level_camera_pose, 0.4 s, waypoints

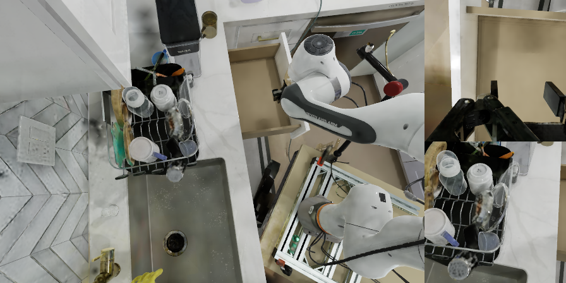R 304 782 350, 11 99 2, -97 12 -19, 58. Camera 1070, 0 98 21, 100 0 0
R576696337511599502403512481058

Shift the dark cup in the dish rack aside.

R541670315509600501402509480058
